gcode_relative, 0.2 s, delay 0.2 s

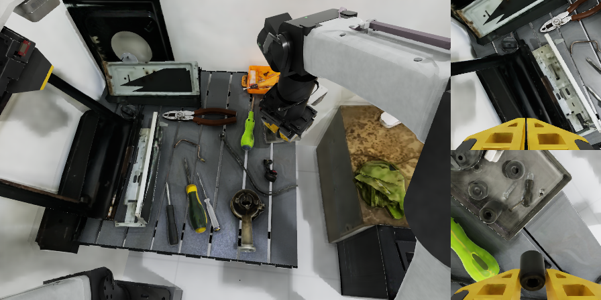R 358 -57 80, 4 3 -100, -60 -80 -5, 15. L 281 290 312, 45 -5 -89, -39 -91 -15, 0. Camera 55 2 558, 46 10 -88, 11 -99 -6

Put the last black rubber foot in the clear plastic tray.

T1 G91 G1 X5.5 Y0.3 Z-2.1 A0.4 B0.1 C-3.2 S9.9
